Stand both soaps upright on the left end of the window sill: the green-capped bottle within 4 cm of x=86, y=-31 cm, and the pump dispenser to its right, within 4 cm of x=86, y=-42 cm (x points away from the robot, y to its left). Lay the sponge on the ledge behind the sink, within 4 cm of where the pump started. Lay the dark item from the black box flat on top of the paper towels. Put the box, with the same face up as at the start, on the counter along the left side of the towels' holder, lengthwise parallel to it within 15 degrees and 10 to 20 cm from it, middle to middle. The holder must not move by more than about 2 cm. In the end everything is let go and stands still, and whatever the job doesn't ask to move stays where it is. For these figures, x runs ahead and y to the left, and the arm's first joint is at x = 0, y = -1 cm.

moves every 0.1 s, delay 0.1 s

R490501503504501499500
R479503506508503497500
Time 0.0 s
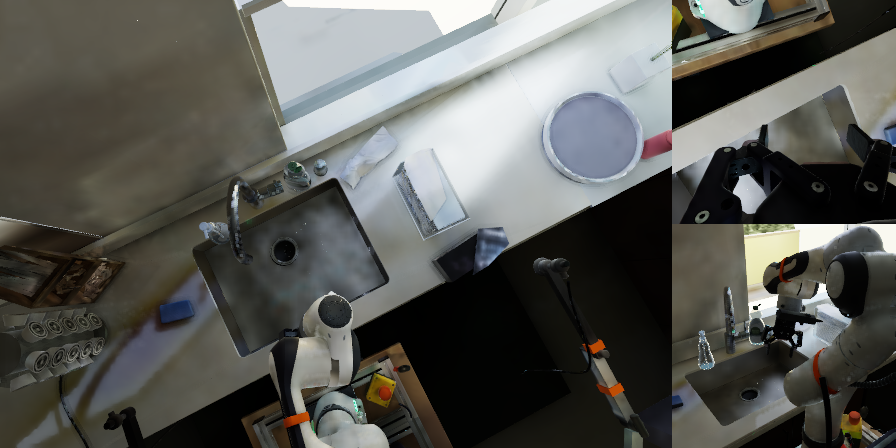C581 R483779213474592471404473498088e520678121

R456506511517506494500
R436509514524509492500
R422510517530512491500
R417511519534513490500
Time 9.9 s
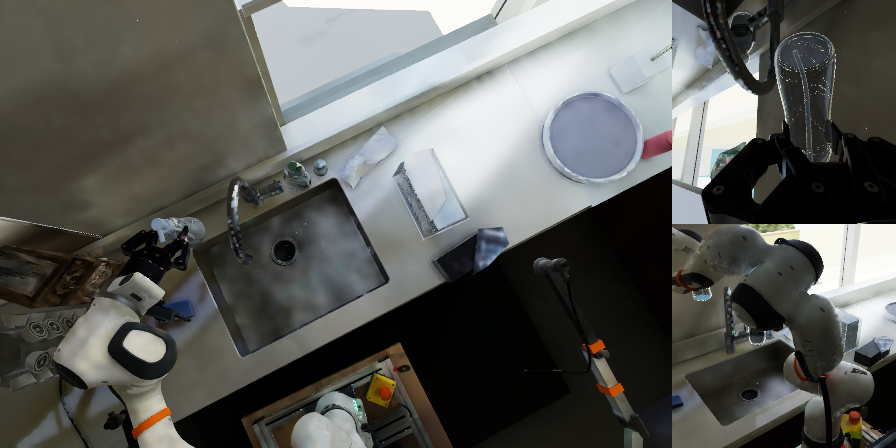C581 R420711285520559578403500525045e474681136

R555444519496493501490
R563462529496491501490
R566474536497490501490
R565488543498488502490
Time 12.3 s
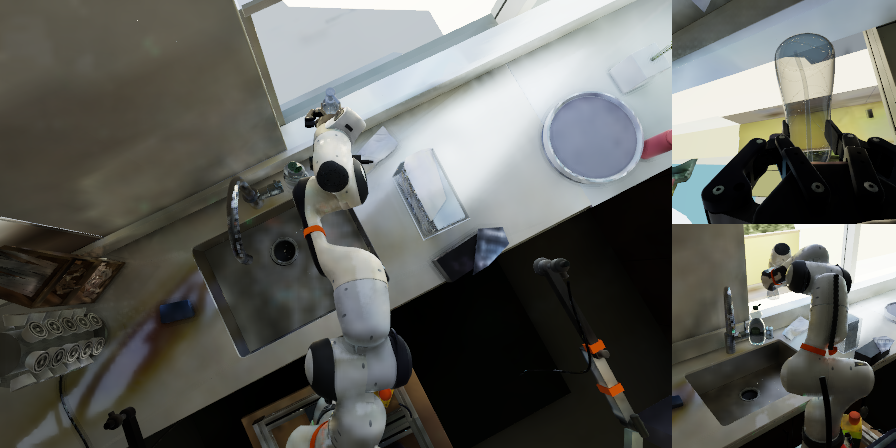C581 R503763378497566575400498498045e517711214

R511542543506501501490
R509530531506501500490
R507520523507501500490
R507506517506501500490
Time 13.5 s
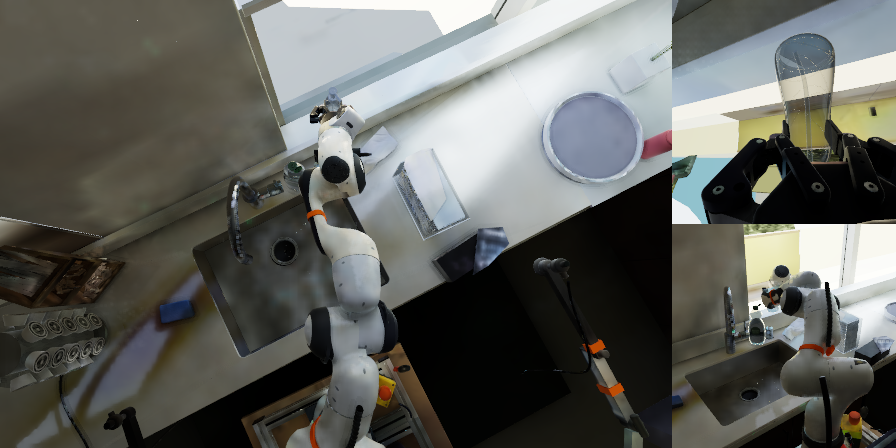C581 R504783388497562578400499498045e515733225

R507499502
R507500502
R506500501
R505499501
R504499500
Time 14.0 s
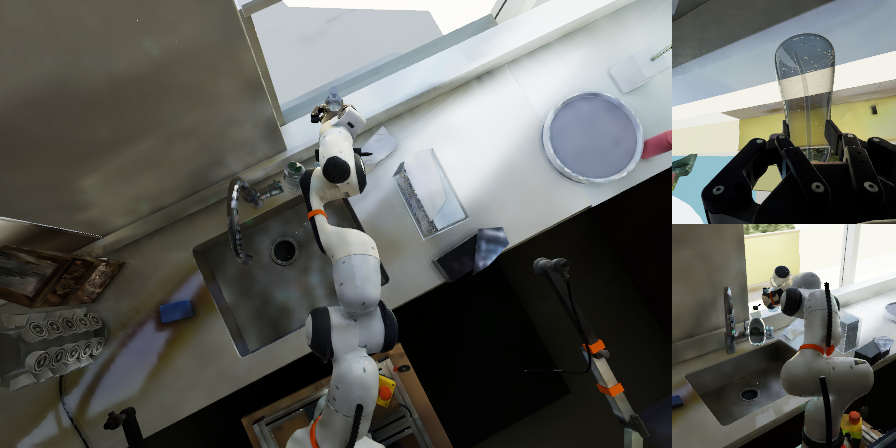C581 R505783389498561579400499498045e515733225

R503499500
R502500499
hold
hold
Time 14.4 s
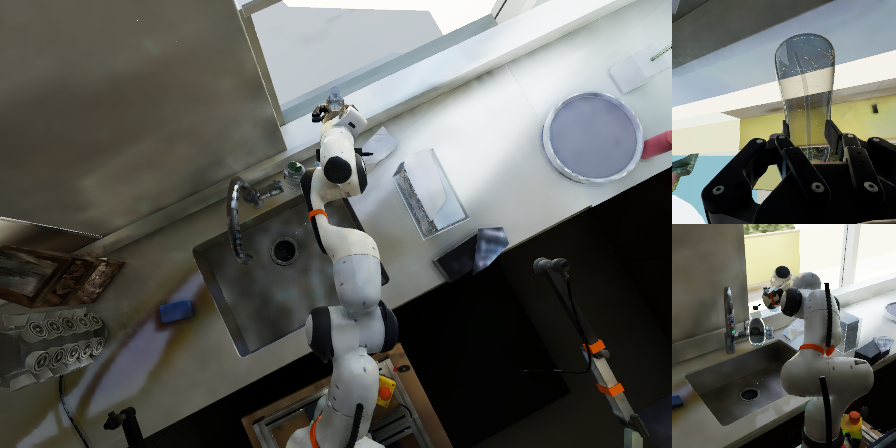C581 R505783389498561579400498499045e515734225

hold
hold
R500500499500500500534
R500500499500500500534
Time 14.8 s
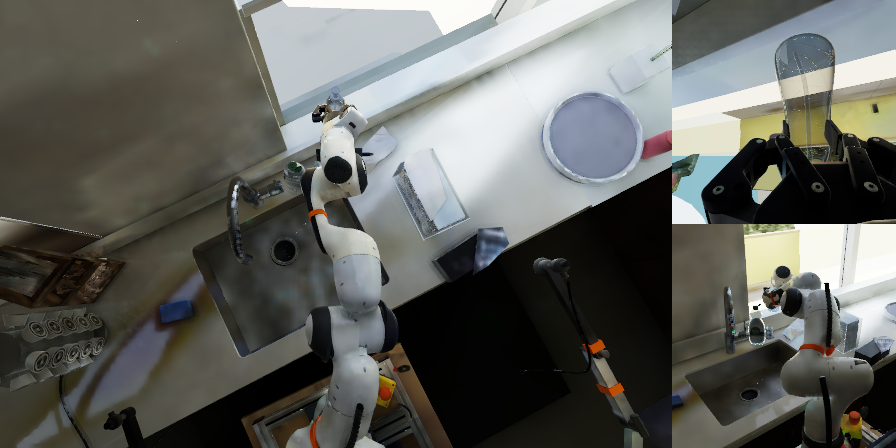C581 R505783389498561579400498499045e516734225

R500499499500500500534
R499497499500500500527
R498490489501500500518
R497486479501499500509
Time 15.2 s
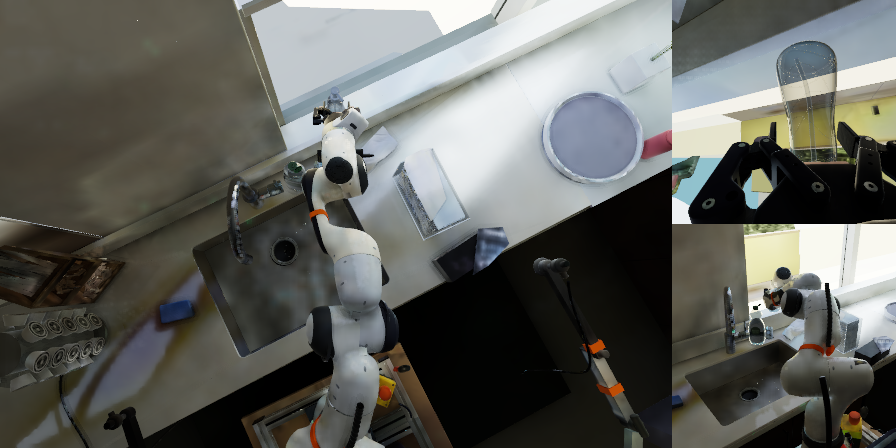C581 R506785388498562579400498499079e516732225

R499485462
R501483448
R506485431498499499500
R509488419496499498500
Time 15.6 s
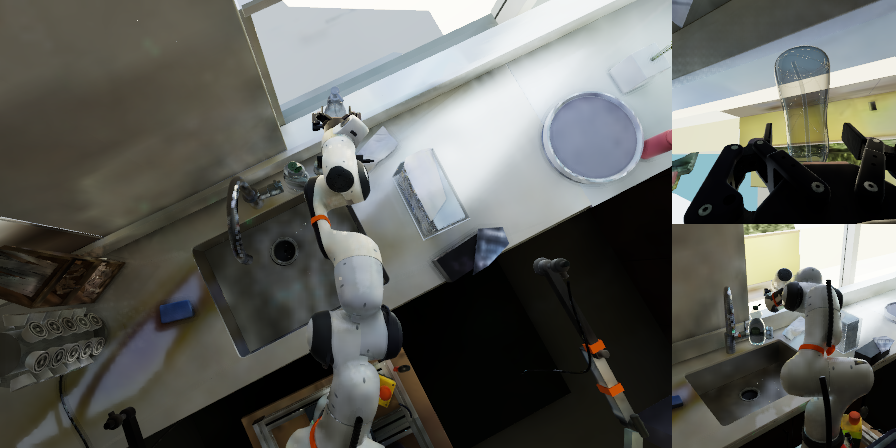C581 R506783381497559580400497498079e517722220

R511493405495498498505
R510501394493497498505
R498508385492496499506
R486514379492496499500
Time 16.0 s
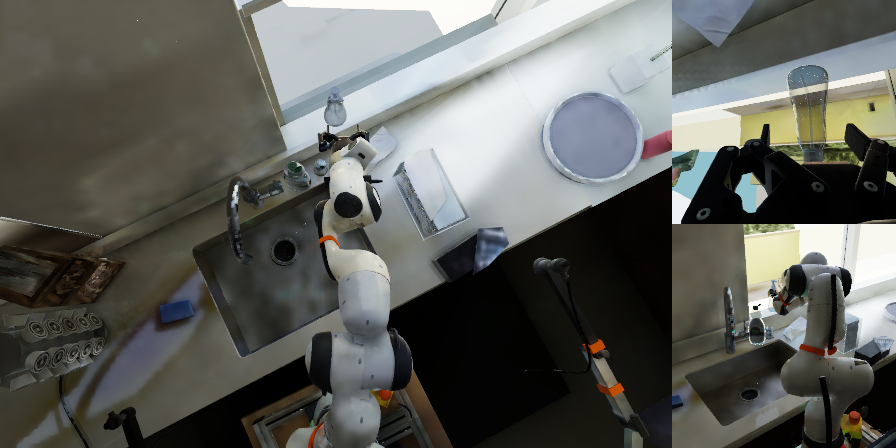C581 R512779362497561580400499497084e517704209

R468513388492496499500
R455507401494496499500
R444498422495496500500
R440494439497497501500
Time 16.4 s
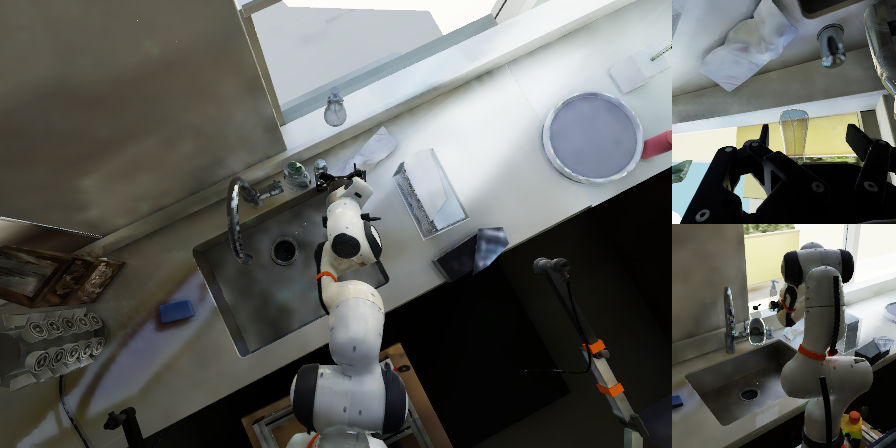C581 R505786335496566575400501494086e509690197

R439493453498497501500
R439494463499497500500
R439495471500496499500
R439496476500495498500
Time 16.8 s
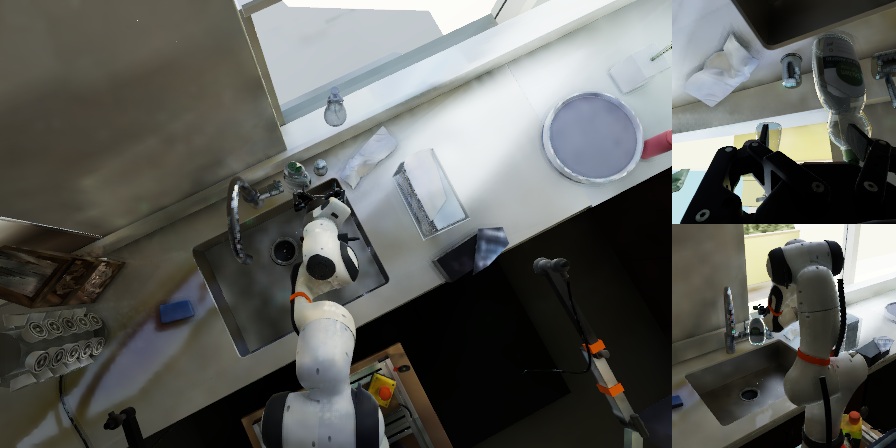C581 R489787323495568573400498495086e498685189

R449495481501495498500
R459494486501495498500
R474493492501495498500
R485493496501496498500
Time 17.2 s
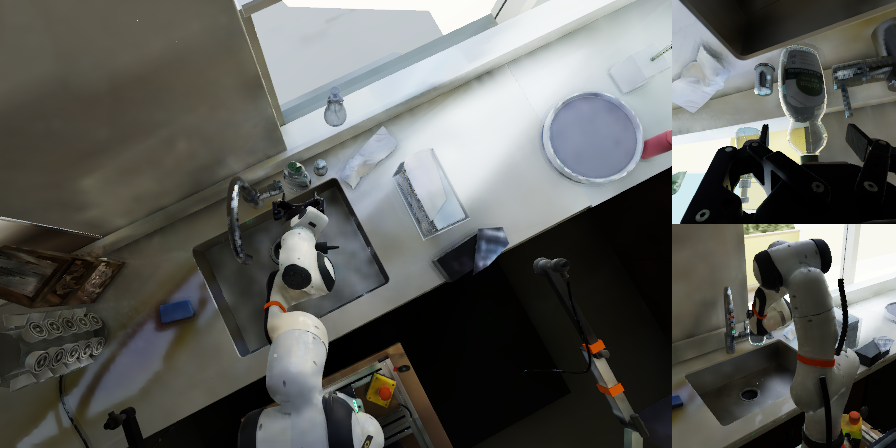C581 R477787318494569572400498494086e490684185

R491492499501496498500
R491492500501496498500
R489492500501496498500
R488492499501495498500
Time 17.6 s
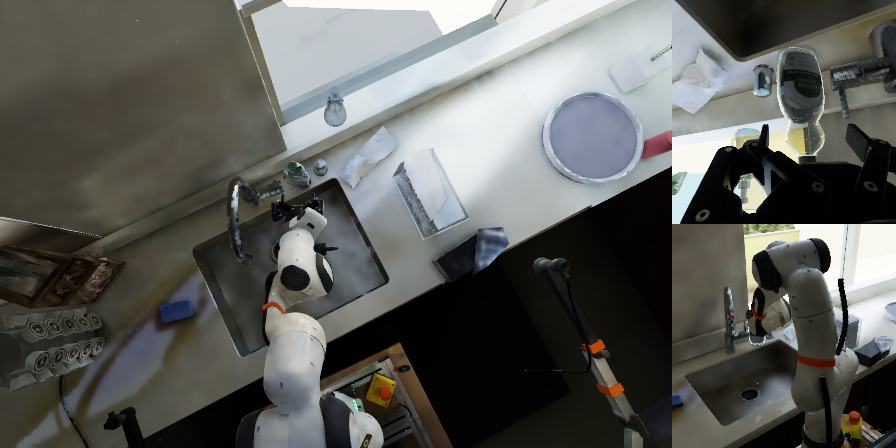C581 R478787318494569572400498494086e489684184

R489492500501496498500
R491493500501497499500
R495495500
R498498500
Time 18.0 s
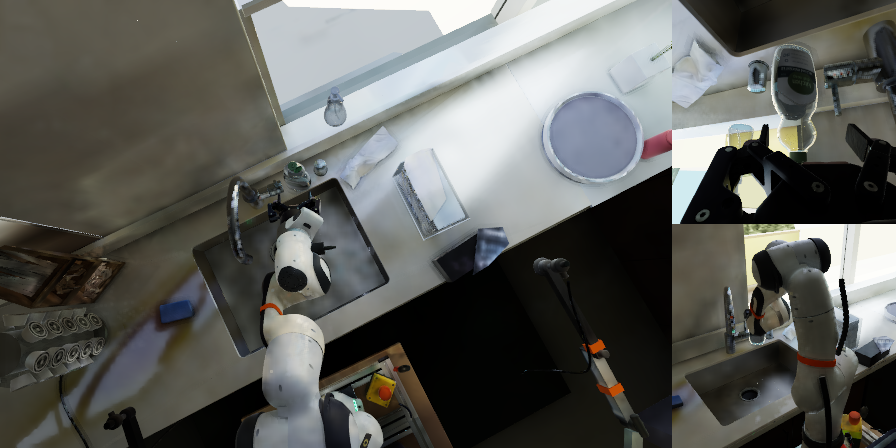C581 R475785318493568573401500490086e489684184

hold
hold
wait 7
R500505512
R499508523
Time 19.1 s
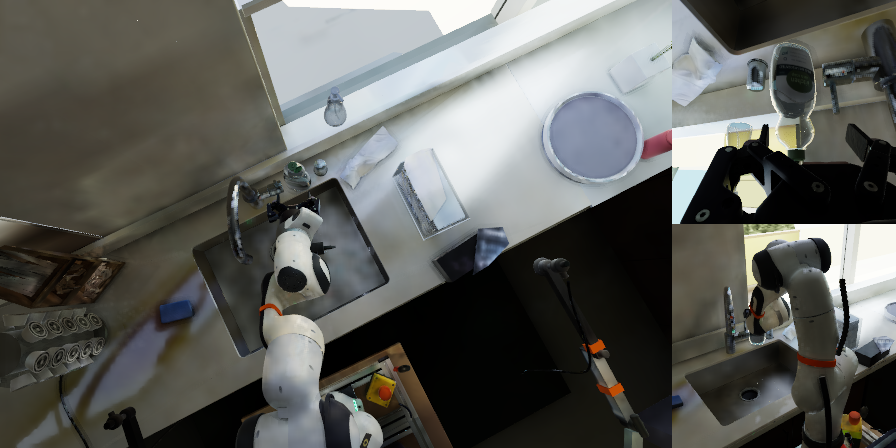C581 R475785318492568572401500490086e490684184

R499512539
R499516552
R499517554
R498518553
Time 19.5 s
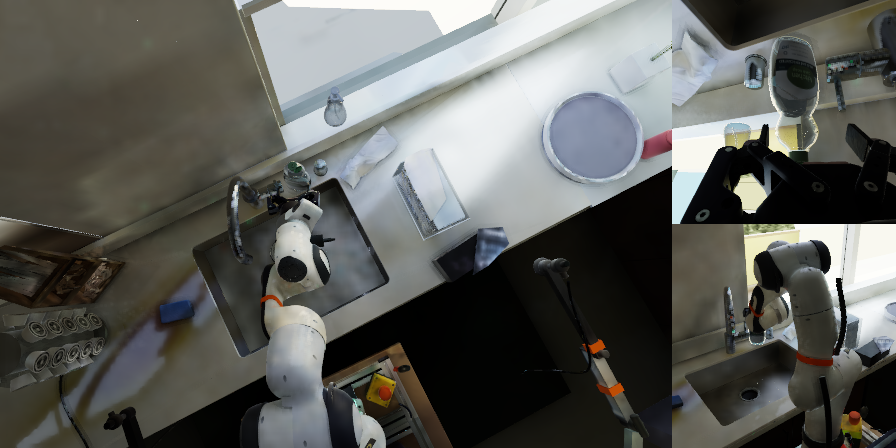C581 R474787326492569572401500490086e491687190

R496516545
R495513538
R496510527
R497508519
